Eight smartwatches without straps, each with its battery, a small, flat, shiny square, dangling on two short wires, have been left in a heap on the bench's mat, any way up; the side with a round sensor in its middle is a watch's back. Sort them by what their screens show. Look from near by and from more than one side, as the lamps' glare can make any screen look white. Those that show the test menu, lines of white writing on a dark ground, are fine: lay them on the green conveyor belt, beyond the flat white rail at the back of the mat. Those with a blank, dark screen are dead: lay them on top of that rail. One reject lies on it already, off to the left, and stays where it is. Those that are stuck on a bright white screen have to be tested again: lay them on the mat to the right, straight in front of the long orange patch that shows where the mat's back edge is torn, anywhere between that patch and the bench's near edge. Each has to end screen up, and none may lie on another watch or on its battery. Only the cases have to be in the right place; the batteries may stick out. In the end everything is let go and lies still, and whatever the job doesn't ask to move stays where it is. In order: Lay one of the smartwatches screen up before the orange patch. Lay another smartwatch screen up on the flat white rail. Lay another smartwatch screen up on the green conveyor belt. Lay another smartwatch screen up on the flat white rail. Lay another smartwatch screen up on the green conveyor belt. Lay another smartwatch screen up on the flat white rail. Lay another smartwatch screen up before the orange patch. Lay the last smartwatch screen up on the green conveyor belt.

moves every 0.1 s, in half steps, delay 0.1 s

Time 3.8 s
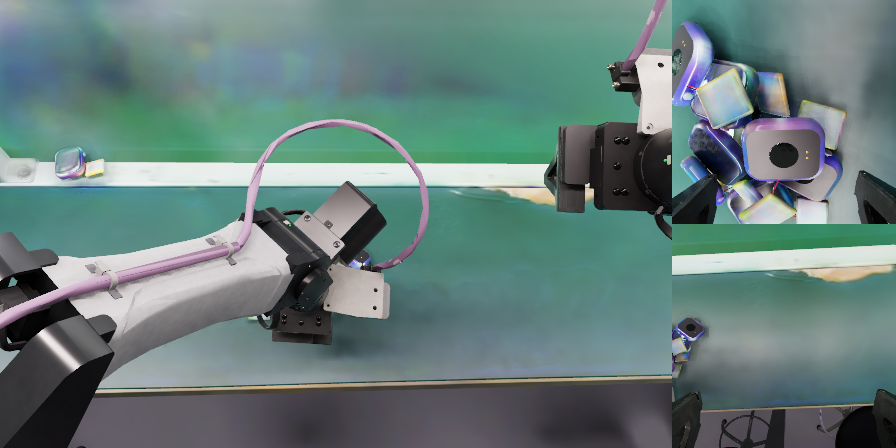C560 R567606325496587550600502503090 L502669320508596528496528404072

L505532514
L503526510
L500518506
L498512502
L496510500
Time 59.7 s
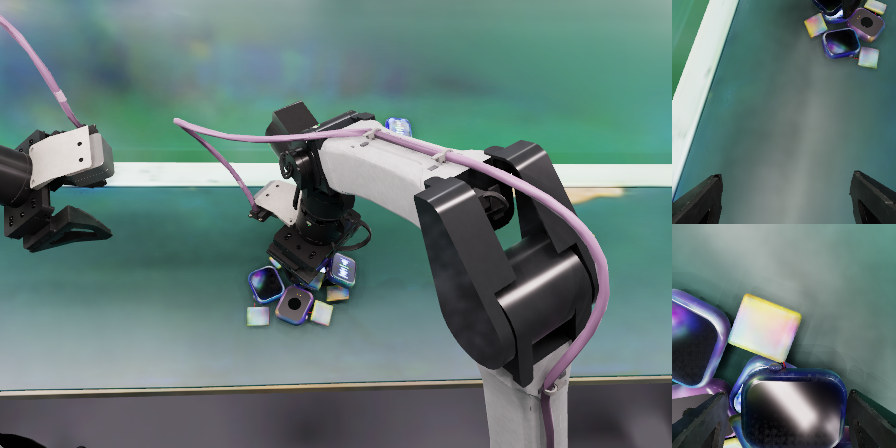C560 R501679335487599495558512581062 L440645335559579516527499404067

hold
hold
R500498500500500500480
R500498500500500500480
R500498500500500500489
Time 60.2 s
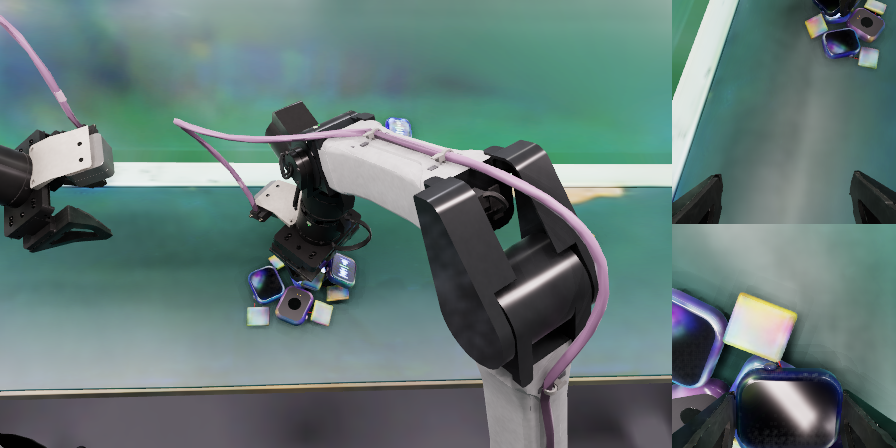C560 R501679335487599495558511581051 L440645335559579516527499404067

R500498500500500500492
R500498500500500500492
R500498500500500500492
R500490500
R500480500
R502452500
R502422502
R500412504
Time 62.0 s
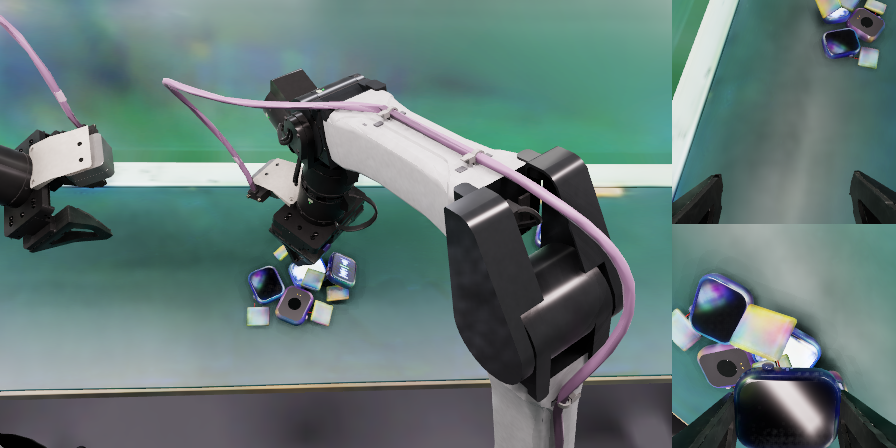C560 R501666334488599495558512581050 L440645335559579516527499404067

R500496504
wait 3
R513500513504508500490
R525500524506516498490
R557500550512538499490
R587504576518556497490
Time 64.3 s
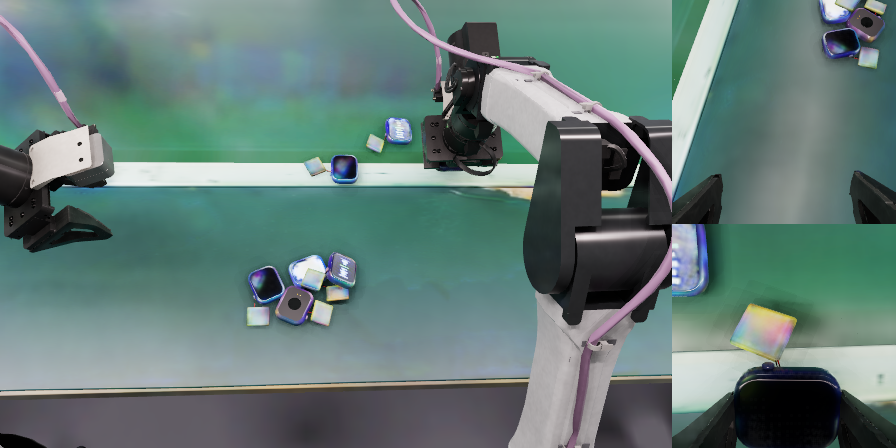C560 R553673378505595532600493506050 L440645335559579516527499404067

R502548498
R502544496496506500490
R504544496496506500490
R504544494496504500490
R504544494496504500490
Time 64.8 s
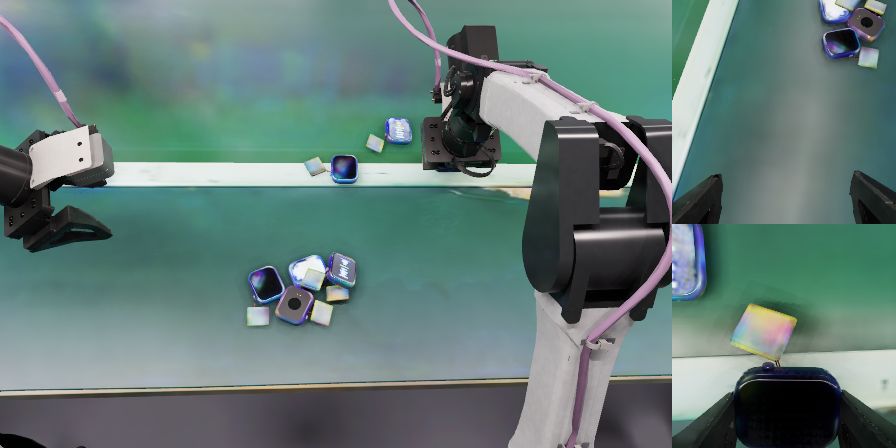C560 R553674379505594533600493505050 L440645335559579516527499404067

R502538494496504498490
R502524498
R502506502
R502496502
hold
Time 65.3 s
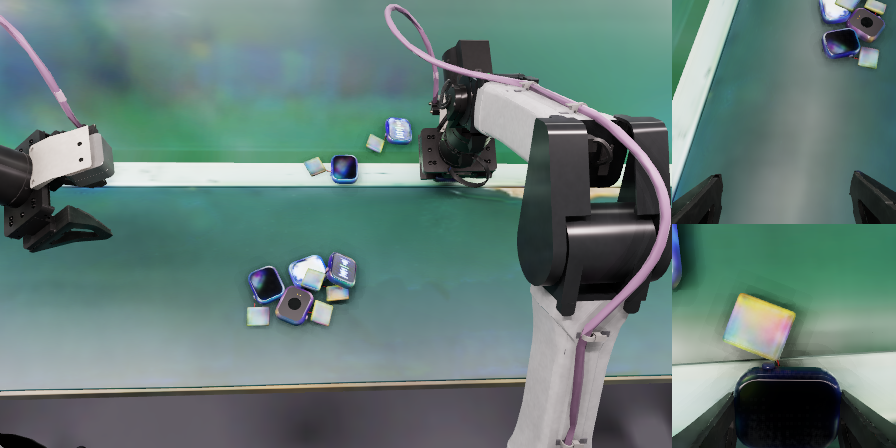C560 R554680378506595531600493503050 L440645335559579516527499404067

hold
hold
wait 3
R500496498498500500519
R500496498500500500519
R498496498498500502513
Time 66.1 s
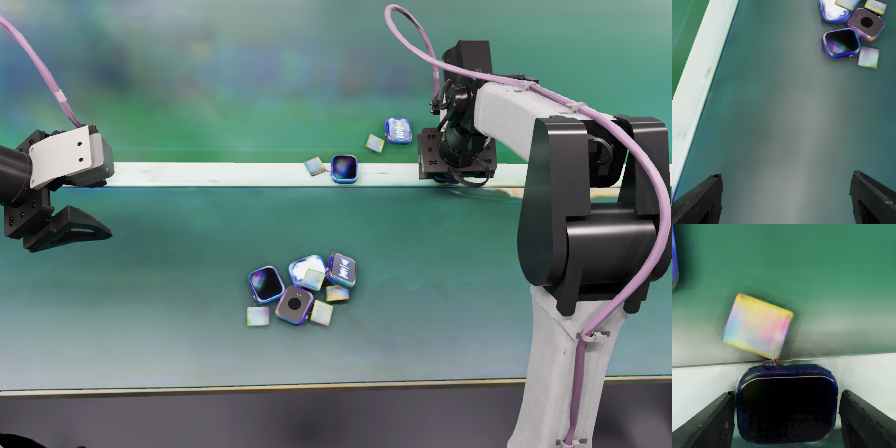C560 R554680378507595531600492503061 L440645335559579516527499404067

R496496498
R496484498
R496470502
R496446498
R496420500
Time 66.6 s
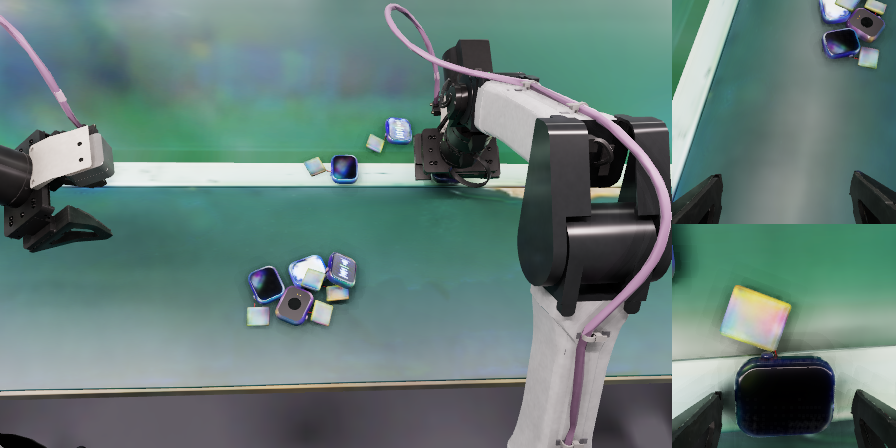C560 R554680377507596528600492503067 L440645335559579516527499404067

R493404492506492504500
R487394483510486507500
R470406460509464515500
R454428437507442520500
R435456416502416526500
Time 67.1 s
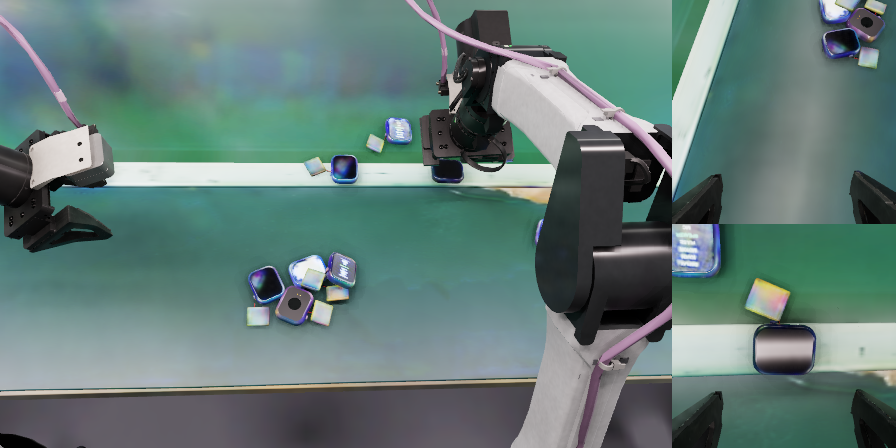C560 R552664373502595532599494510067 L440645335559579516527499404067

R419468413504398530500
R409478410508388537500
R408484408510382539500
R406496404511380541500
R404506402511378543500
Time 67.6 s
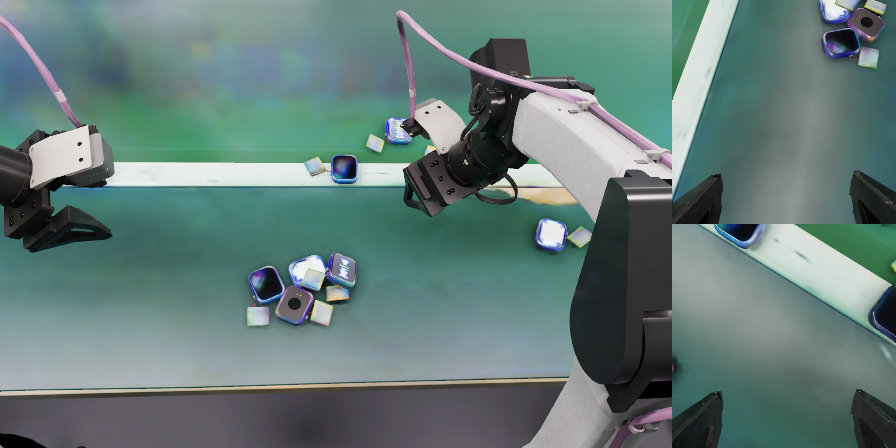C560 R539661354469593522576511564067 L440645335559579516527499404067

R408512402509384543500
R414514404509390543500
R429514421508410537500
R440518432502430530500
R461510453499456522500
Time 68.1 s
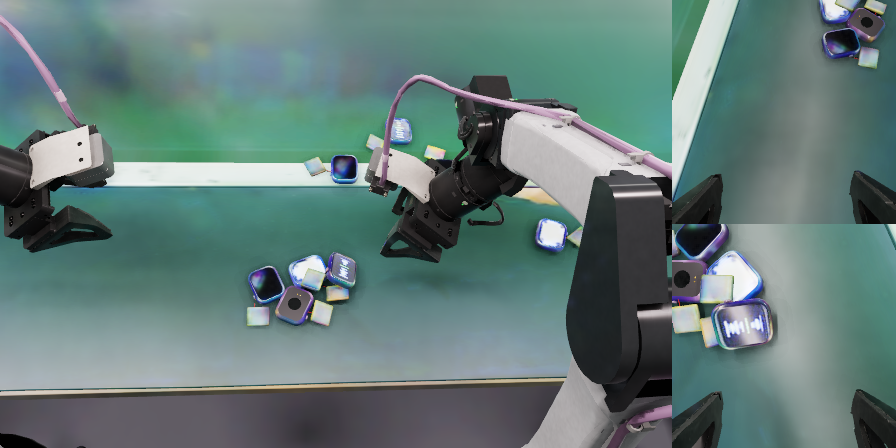C560 R526664339445584498522516596067 L440645335559579516527499404067

R474502468497474518500
R481500477495486514500
R485502481493490512500
R487502483493494510500
R487504483491494509500
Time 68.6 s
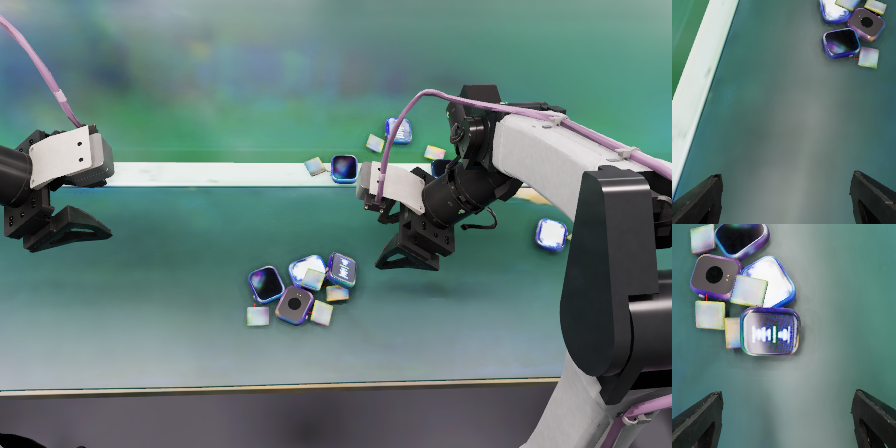C560 R523664336442581493508515599067 L440645335559579516527499404067

R489502485494496508500
R493502490494498506500
R494500494
R496500498
hold
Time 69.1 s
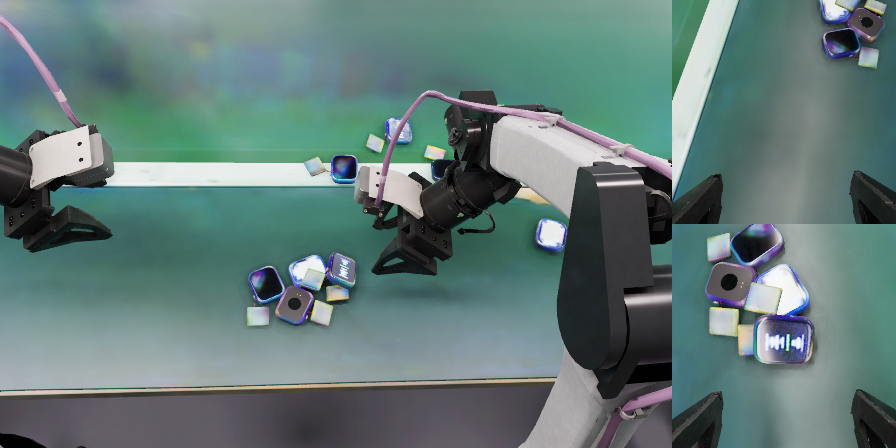C560 R521665334439578489505518598067 L440645335559579516527499404067

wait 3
R496508500500502496500
R488514497
R474532492500502492500
R464544494503504488500
R466548500505506486500
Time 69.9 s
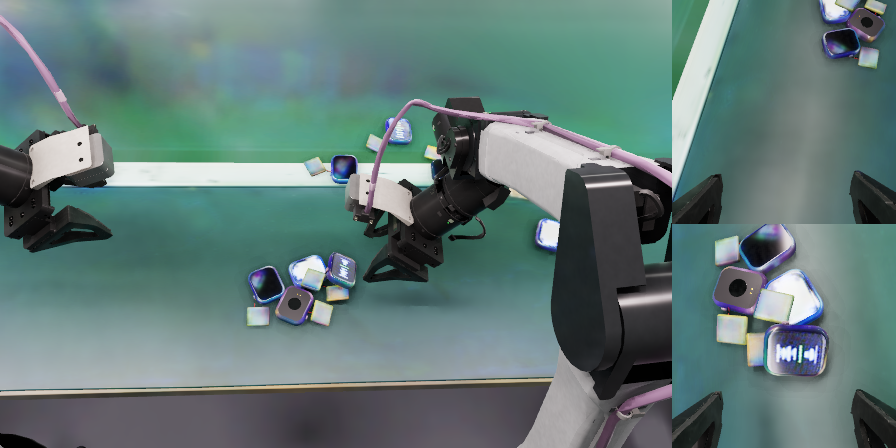C560 R518667332439578486504520598067 L440645335559579516527499404067

R471548508507508486500
R481542519507510490500
R487540523508510493500
R489536523508508495500
R487532521508506495500
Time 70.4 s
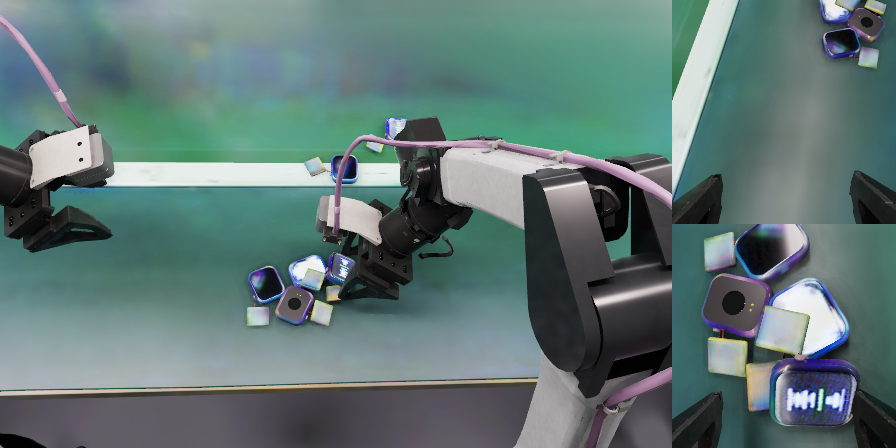C560 R511675329442580486505521598067 L440645335559579516527499404067

R489526519508504495500
R493522516506504494500
R501518512504504494500
R505514508502506494500
R505510508502504494500
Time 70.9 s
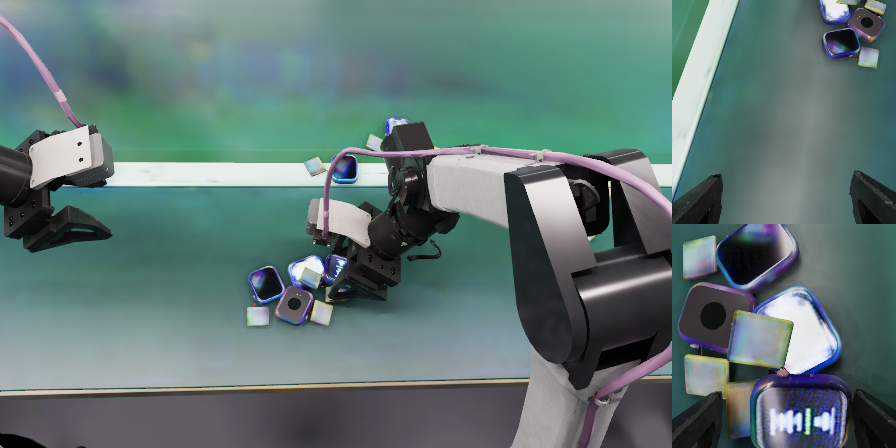C560 R509678331442581487506520598067 L440645335559579516527499404067

R505506512504504494500
R505506512506504494500
R505504512504502496500
R503502508
R502500504
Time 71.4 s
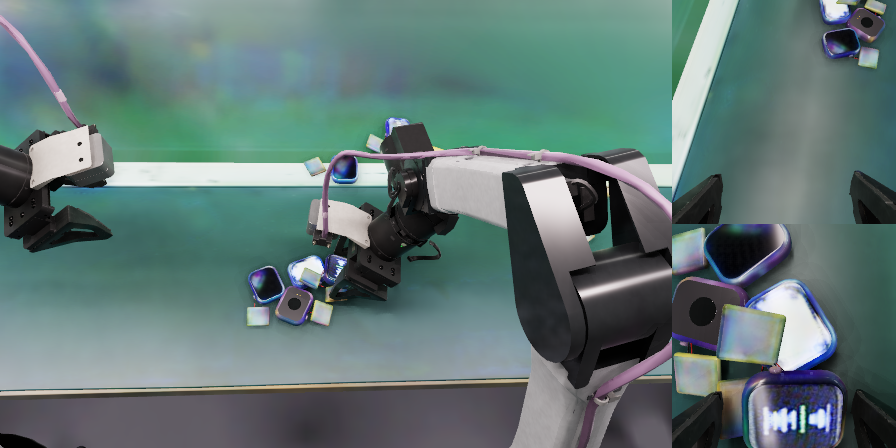C560 R509679331444582489508519598067 L440645335559579516527499404067

R502500504
hold
hold
R500500502502500500474
R500498502502500500474
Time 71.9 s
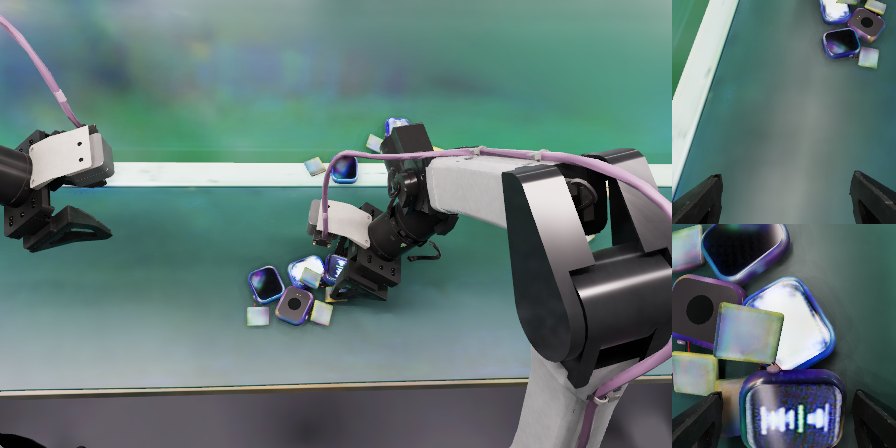C560 R509680332444582489508518598061 L440645335559579516527499404067

R500498502500500500486
R500498500500500500492
R500498500500500500492
R500498500500500500492
R502490500
R504480500
R508452500
R512424503
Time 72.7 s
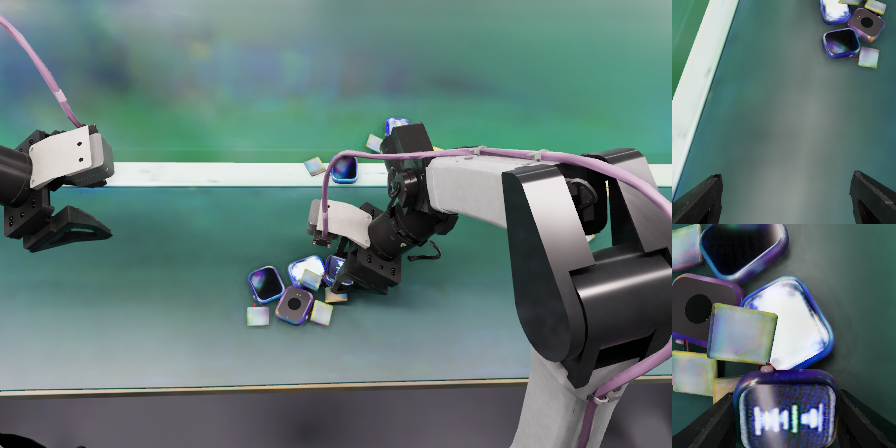C560 R510679331445582489508519598050 L440645335559579516527499404067

R510410505
R508408502
R506436496
R507464490
R506478492
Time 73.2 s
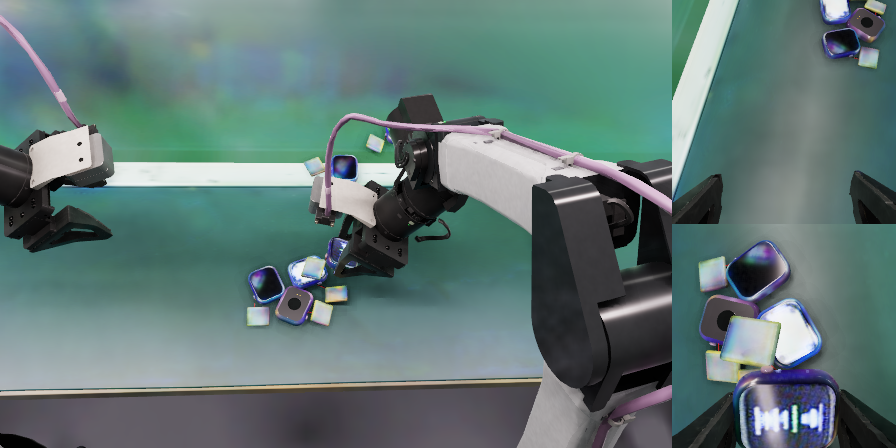C560 R510668332445583489508518598050 L440645335559579516527499404067

R504480496
R504480500
R502480502
R502480504
R500484506
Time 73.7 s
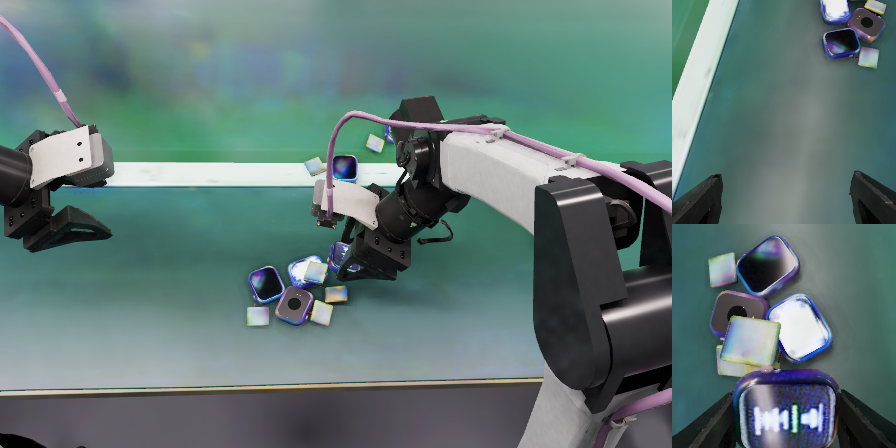C560 R511668331445583488508520598050 L440645335559579516527499404067

R500490504
hold
hold
hold
R509500513500510498490
R520500527500520496490
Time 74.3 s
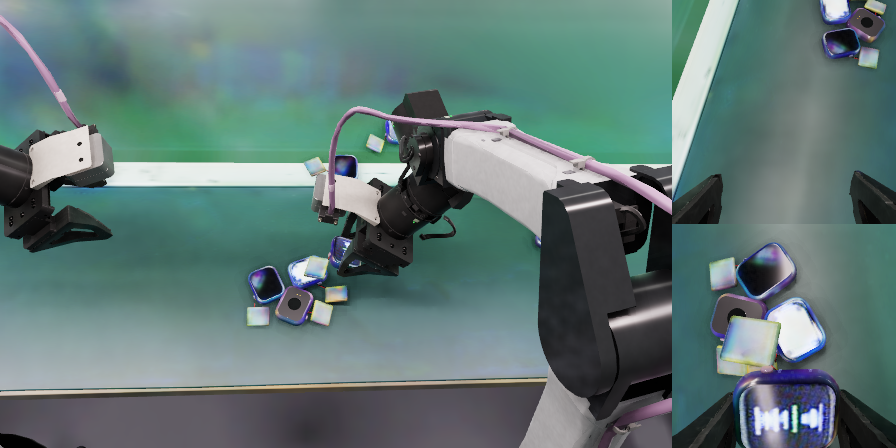C560 R511666332445583489507518598050 L440645335559579516527499404067

R548500563501548490490
R570500597503570484490
R592498630503592476490
R605498651506604472490
R612504659504606472490
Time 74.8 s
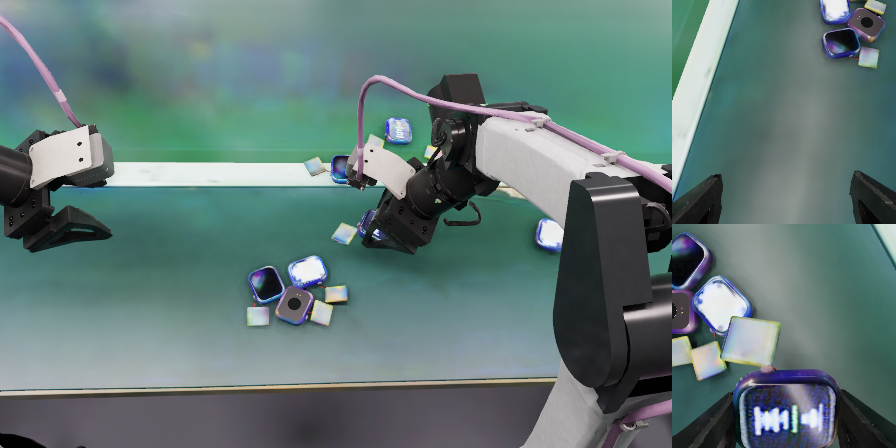C560 R523664345450587507541516590050 L440645335559579516527499404067

R618520660500608474490
R625536656496604476490
R627538654498598476490
R629536652500594476490
R629534646498590476490
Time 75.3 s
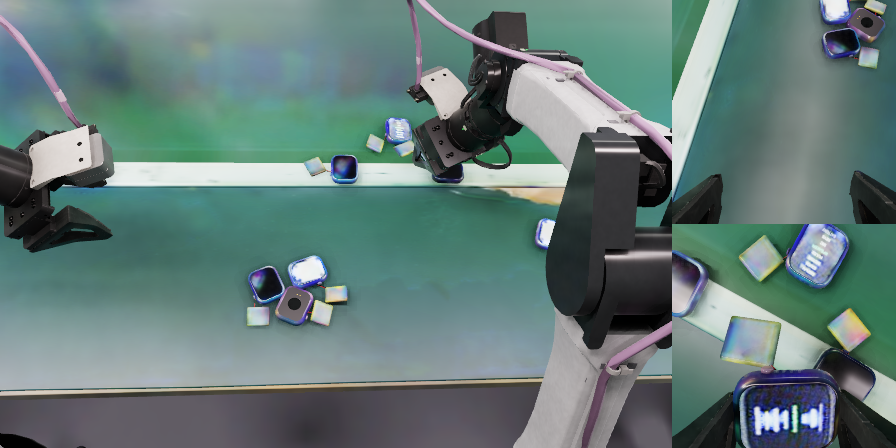C560 R546664377477592533587504550050 L440645335559579516527499404067

R617546620495580480490
R602558595493570484490
R569576548491552487490
R545584523491536489490
R524584501490522493490
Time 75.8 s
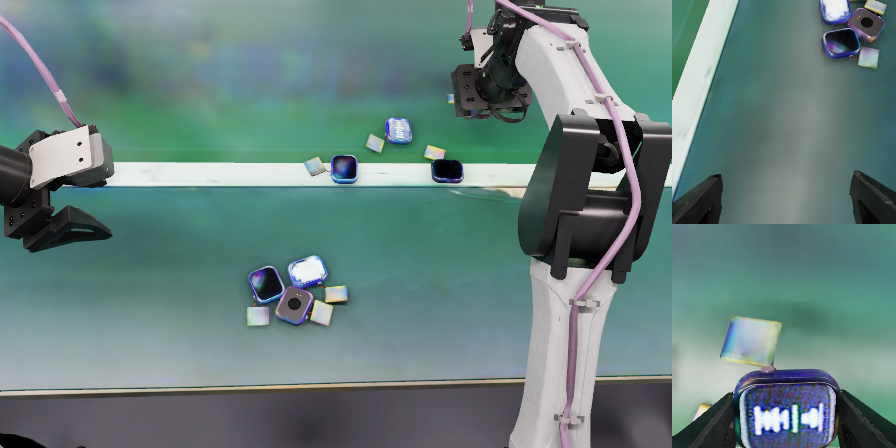C560 R564669400500592539599496511050 L440645335559579516527499404067

R516574505496514494490
R509560509500510494490
R507556508500508494490
R505550508500508496490
R505546508500506496490
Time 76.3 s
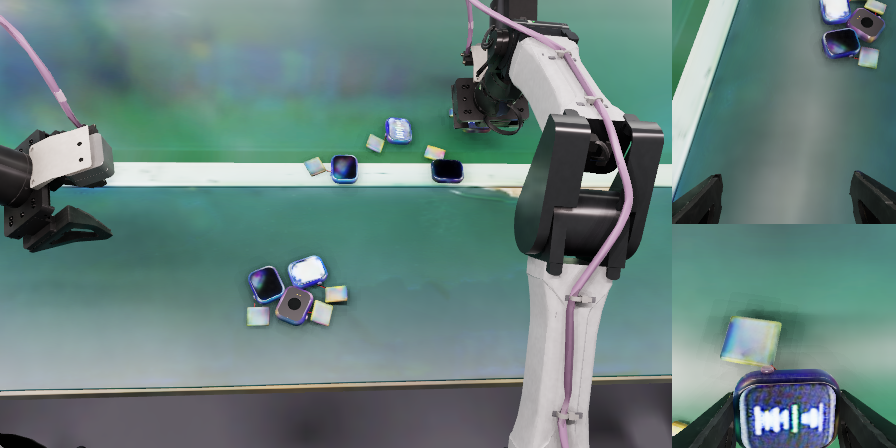C560 R566675400503593536600495506050 L440645335559579516527499404067

R506544506498506496490
R506544504498506496490
R504544504498506496490
R504542504498506496490
R506538502498504496490
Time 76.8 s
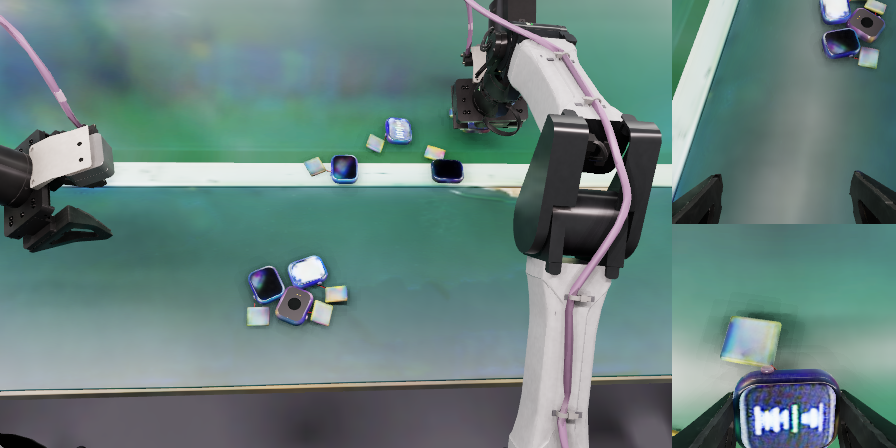C560 R566676400503593537600494505050 L440645335559579516527499404067

R504526500
R504510500
R502498504
R500494504
R498496502
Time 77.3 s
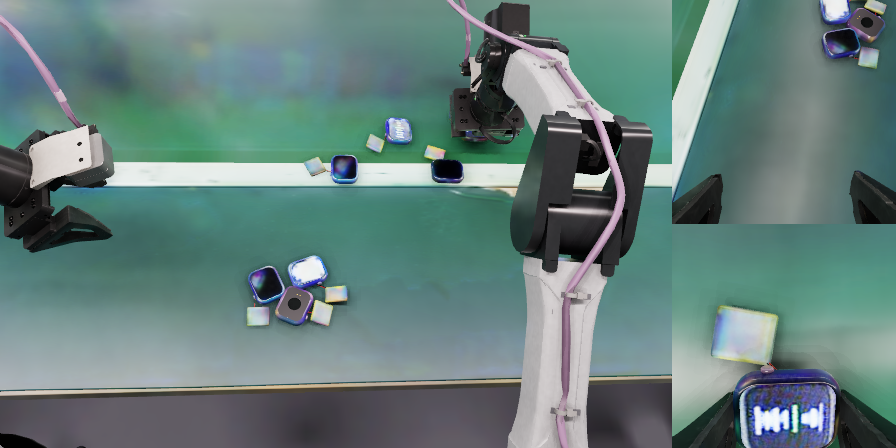C560 R567681400506593536600493503050 L440645335559579516527499404067

R500496500
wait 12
R498496500500500500519
R498496500500500500519
R500494500500500500514
R500494500
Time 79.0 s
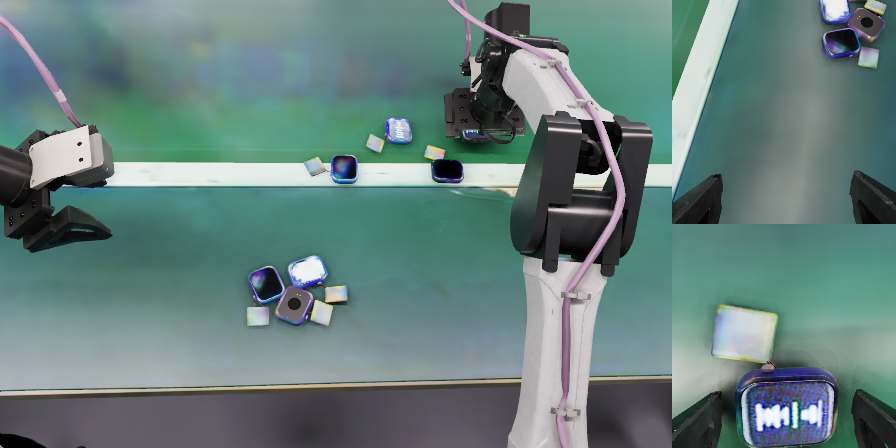C560 R567681400506593536600493503068 L440645335559579516527499404067

R500484500
R500472500
R500450498
R498432496
R495418486
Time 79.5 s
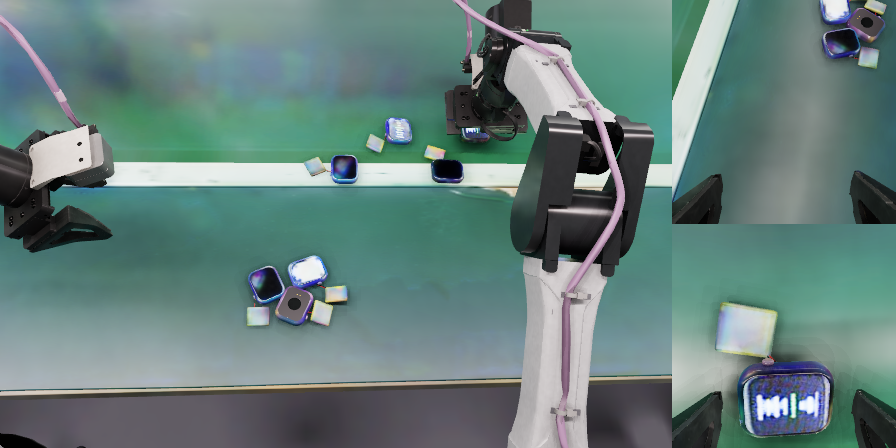C560 R567679400506594534600493503068 L440645335559579516527499404067

R491404479
R472404462502496502500
R453412447500494502500
R417442419494488504500
R388462403490484505500
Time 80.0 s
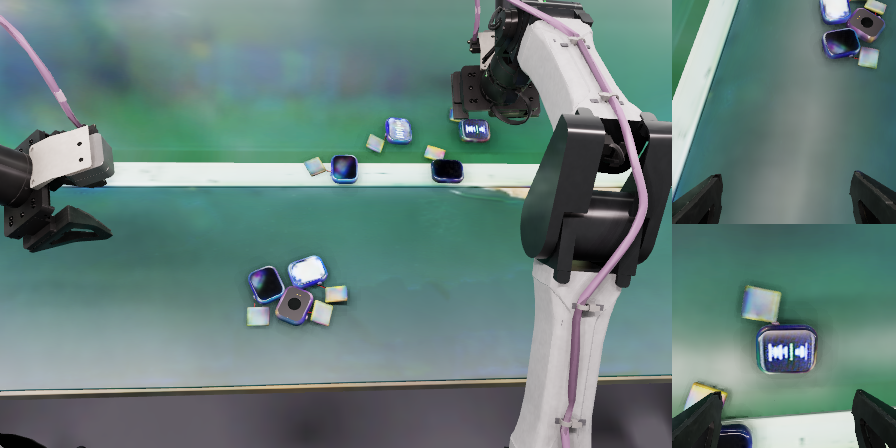C560 R565664394505594535600493505068 L440645335559579516527499404067

R371478392488480505494
R364480393492480505494
R367484391492482507493
R368486394494482508500
R370492394493484510495
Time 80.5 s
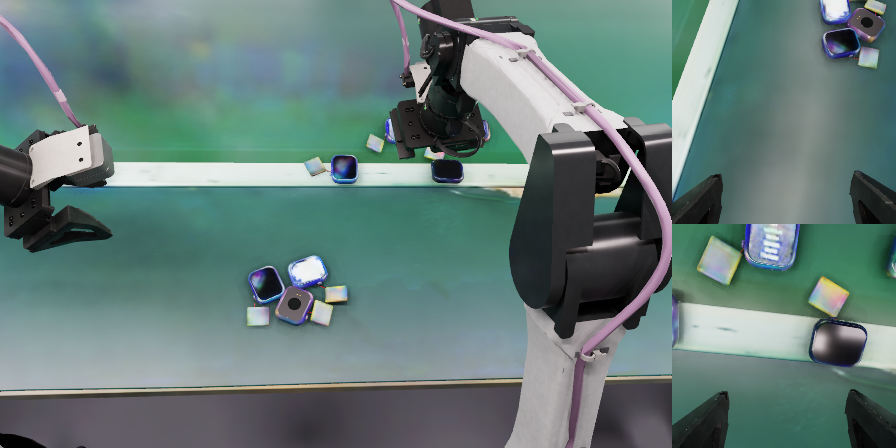C560 R539661371500597525598495521060 L440645335559579516527499404067

R371498392491484509500
R371508390489484509494
R371516390489486509500
R373524386489486509500
R373526386489486509500
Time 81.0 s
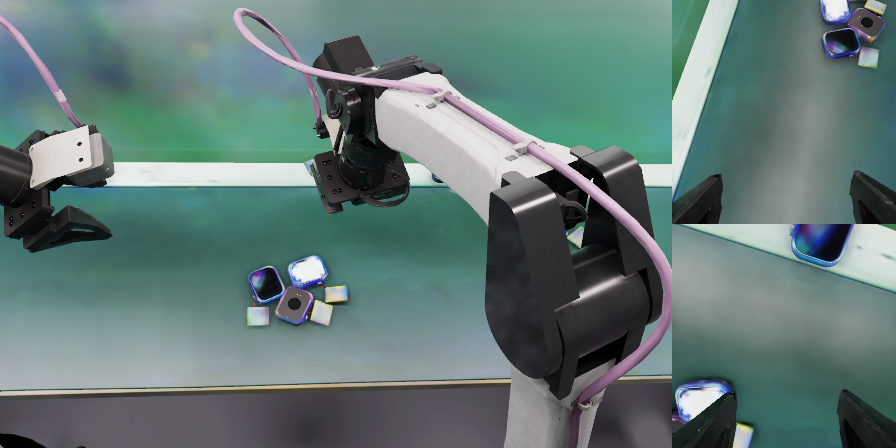C560 R512663349494598517593500536052 L440645335559579516527499404067

R382522396489488509500
R392518407491490509500
R422516431492496507500
R447518447492500503500
R478518469494502502500
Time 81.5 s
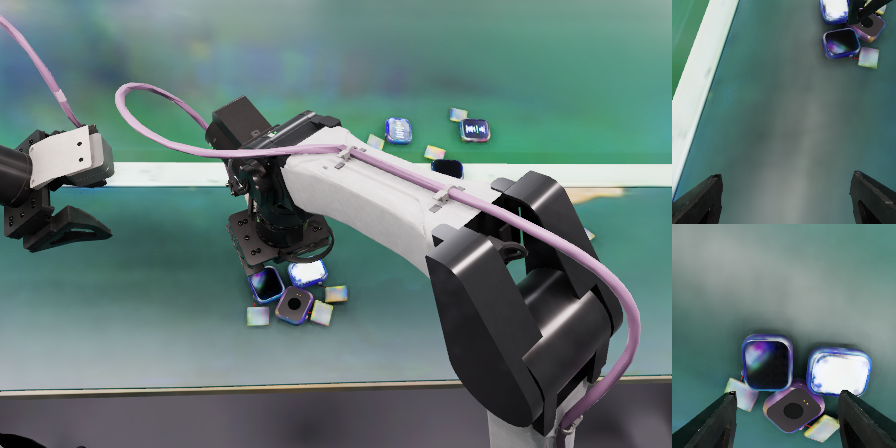C560 R489666330487599511588506547052 L440645335559579516527499404067

R493516484494504500500
R499516488
R501516488
R501516490
R501516490
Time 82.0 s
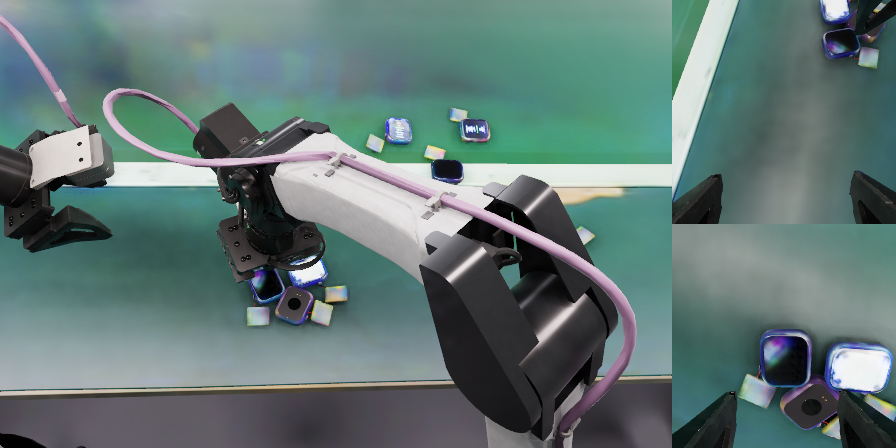C560 R487666329486599510589507545052 L440645335559579516527499404067

R501516490
R500516492
R500512494
R500506496
hold
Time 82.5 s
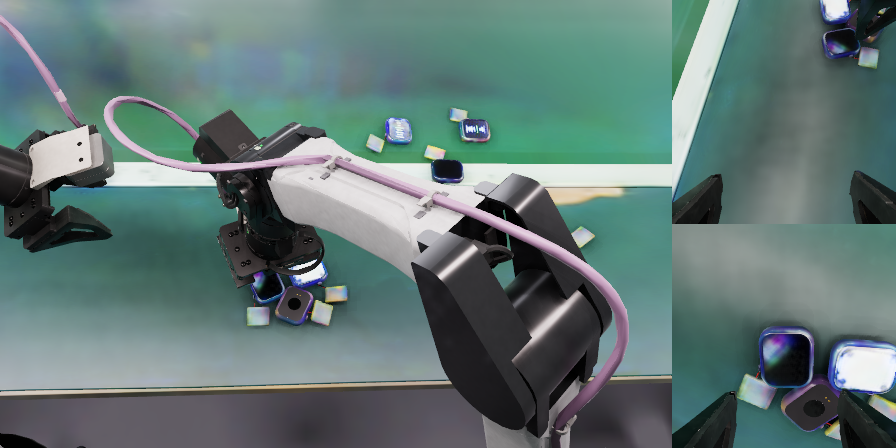C560 R487668328488599509589507545052 L440645335559579516527499404067

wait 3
R498508500502498498500
R498516502504498496500
R496534502506498494500
R496548504506500492500
R497552510506500492500
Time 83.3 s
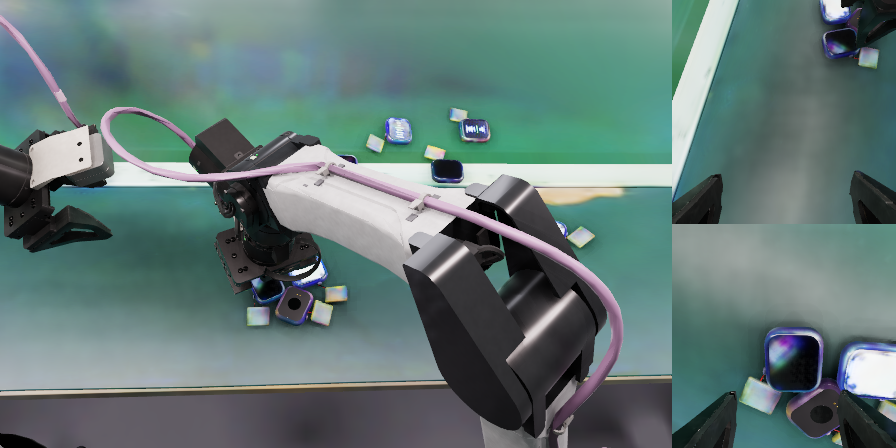C560 R486671327488599509588507546052 L440645335559579516527499404067

R499546516506502494500
R499536520508502499500
R497530520508502499500
R499524518506502498500
R499520518
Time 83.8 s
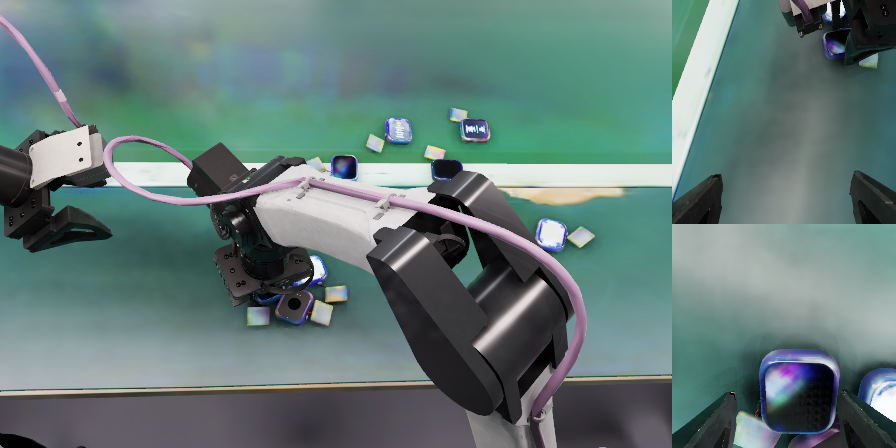C560 R485680327489599509588505546052 L440645335559579516527499404067

R501512514
R503504512
R503500510
R505500510
R505500510
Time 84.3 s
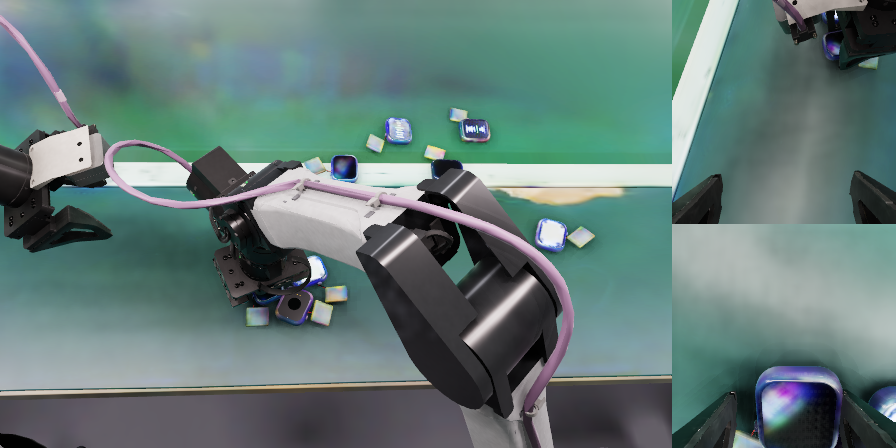C560 R485682328489599510588505546052 L440645335559579516527499404067

R505500510
R505500508
R504500506
R502500506
R502500504
hold
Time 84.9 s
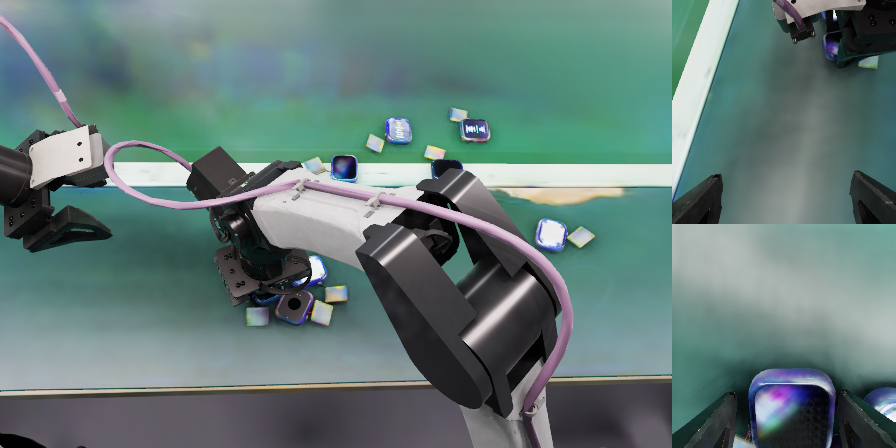C560 R485682328491599511589503546052 L440645335559579516527499404067

hold
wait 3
R498498502500500500480
R498498502500500500480
R498498502500500502489
R498498500500500502493
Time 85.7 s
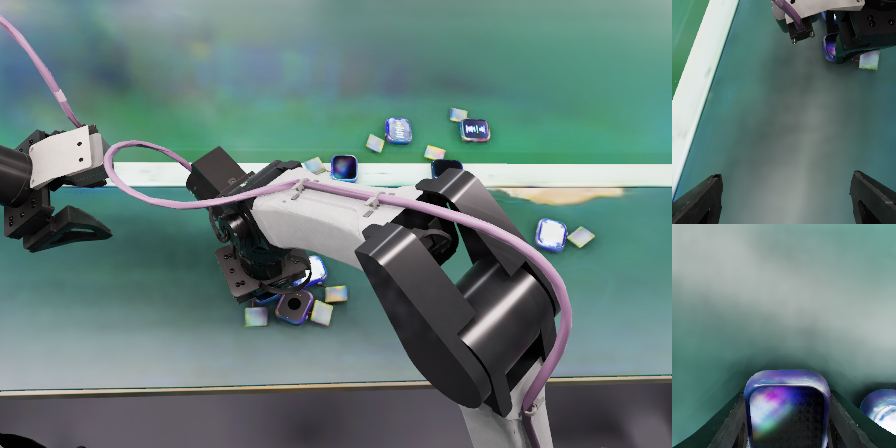C560 R485682329491599512589503546039 L440645335559579516527499404067

R498498500500500500493
R498498498500500500493
R498490498
R500480498
R502452498
R502424496
R502414496
R504408496
